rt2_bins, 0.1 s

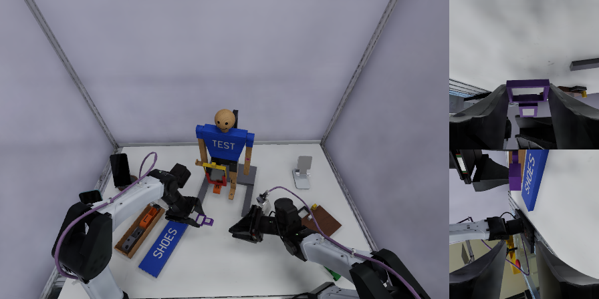R 215 -56 127, 30 89 -34, -6 -33 -94, 34. L 277 79 95, -5 -30 -95, 94 -35 6, 41. Camera -79 -18 836, 69 -1 -72, -2 -100 0

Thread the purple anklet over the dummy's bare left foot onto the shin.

0 129 135 127 128 126 121 158 131 136 127 130 131 135 255
